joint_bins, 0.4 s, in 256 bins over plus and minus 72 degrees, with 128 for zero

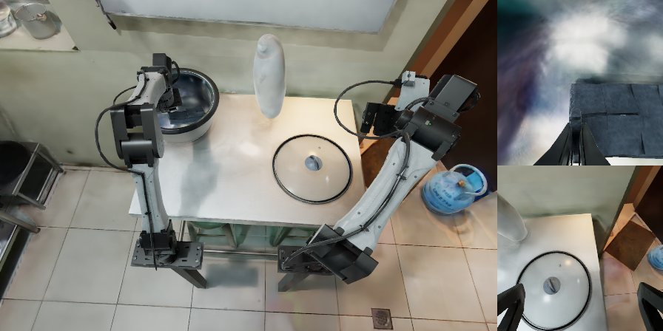R joints -37 70 94 -69 -24 -22, 272 -341 362, 75 -7 -66, -9 -100 0, 98. L joints 6 127 108 -52 -8 -15, 502 294 84, 30 17 -94, 38 -93 -5, 9. Camera -169 -19 877, 49 1 -87, 4 -100 2

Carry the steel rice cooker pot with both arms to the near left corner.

128 128 128 128 128 128 255 128 128 128 128 128 128 84
